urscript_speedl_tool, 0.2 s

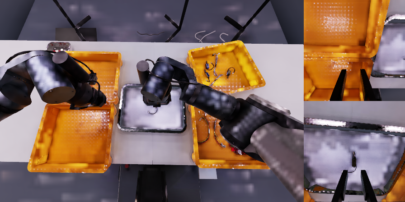R 23 540 157, 0 100 0, 100 0 5, 27. L -248 491 136, 0 100 0, 100 0 1, 28. Camera 602, 0 96 29, 100 0 0

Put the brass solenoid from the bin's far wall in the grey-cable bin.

speedl(in_tool([0.003, 0.006, 0.004, 0.00, 0.00, 0.00]), a=5) # right
rq_move(96) # right
speedl(in_tool([-0.003, 0.004, 0.000, 0.00, 0.00, 0.00]), a=5) # left
rq_move(96) # left
